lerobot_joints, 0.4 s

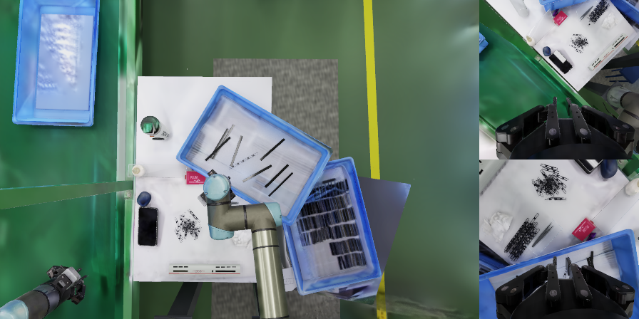R joints 96 -60 81 -110 -91 55, 657 -9 141, 0 0 -100, 75 66 -1, 23. L joints 104 -101 98 -88 -90 240, 369 440 349, 0 1 -100, -72 -70 0, 23. Camera 707 -73 1323, 4 0 -100, 0 -100 0
{"right_j1.pos": 96.0, "right_j2.pos": -60.5, "right_j3.pos": 80.7, "right_j4.pos": -110.3, "right_j5.pos": -90.8, "right_j6.pos": 55.3, "right_grip.pos": 26, "left_j1.pos": 103.6, "left_j2.pos": -100.7, "left_j3.pos": 97.7, "left_j4.pos": -87.5, "left_j5.pos": -89.5, "left_j6.pos": 240.2, "left_grip.pos": 26}

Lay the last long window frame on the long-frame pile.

{"right_j1.pos": 89.6, "right_j2.pos": -49.8, "right_j3.pos": 69.0, "right_j4.pos": -109.2, "right_j5.pos": -90.8, "right_j6.pos": 61.2, "right_grip.pos": 26, "left_j1.pos": 103.6, "left_j2.pos": -100.7, "left_j3.pos": 97.7, "left_j4.pos": -87.5, "left_j5.pos": -89.5, "left_j6.pos": 240.2, "left_grip.pos": 26}
